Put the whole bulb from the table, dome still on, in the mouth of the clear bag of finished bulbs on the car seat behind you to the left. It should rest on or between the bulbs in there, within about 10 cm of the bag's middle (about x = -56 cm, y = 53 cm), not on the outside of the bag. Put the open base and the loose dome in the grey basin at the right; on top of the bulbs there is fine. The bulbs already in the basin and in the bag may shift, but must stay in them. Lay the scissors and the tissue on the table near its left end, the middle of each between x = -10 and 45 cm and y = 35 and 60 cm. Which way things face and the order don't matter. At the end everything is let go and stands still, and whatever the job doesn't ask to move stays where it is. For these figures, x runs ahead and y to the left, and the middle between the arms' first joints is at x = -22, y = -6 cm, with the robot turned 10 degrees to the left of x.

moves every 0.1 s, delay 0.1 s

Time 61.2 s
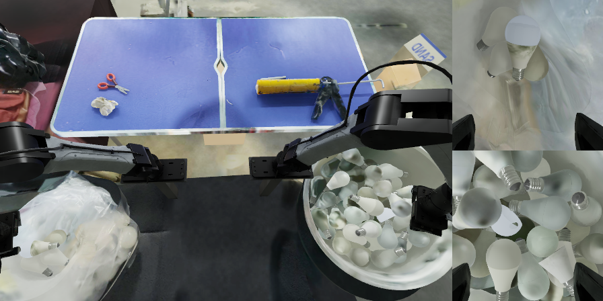C566 R643668273525596489460500408078 L350687260478597495470498595073

R474493511501500503500
R487494506
R495492502
R498490501
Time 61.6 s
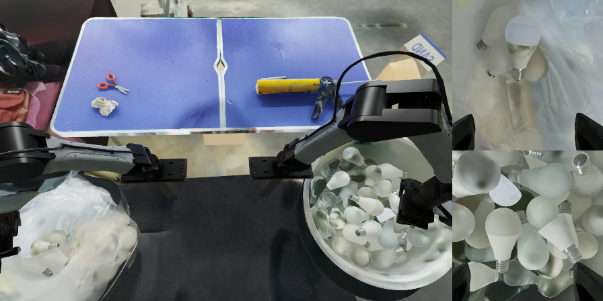C566 R637669276521597491460500408078 L350687260478597495470498595073

R498490501
R498490501
R498491501
R498494501
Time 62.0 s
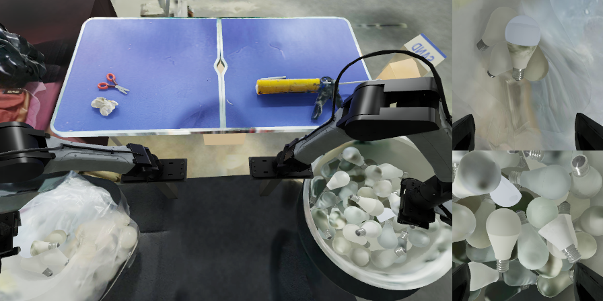C566 R637667276523597490460500408078 L350687260478597495470498595073

R498499501
hold
hold
hold
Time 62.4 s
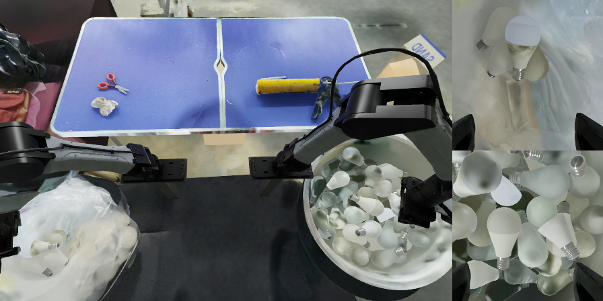C566 R636667276522597490460500408078 L350687260478597495470498595073

hold
hold
hold
hold
